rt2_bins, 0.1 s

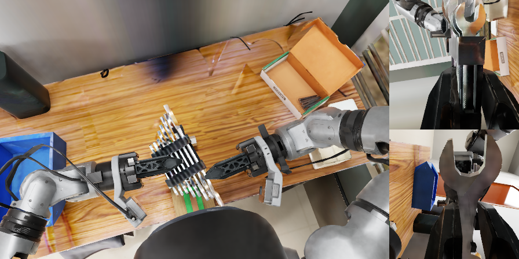R 172 -36 161, -12 99 -4, -16 2 99, 17. L 208 14 162, -7 -100 -2, 17 1 -99, 19. Camera 87 15 698, 30 -8 -95, -27 -96 0

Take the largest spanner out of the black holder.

0 128 128 130 128 128 128 255 128 128 126 128 128 128 255
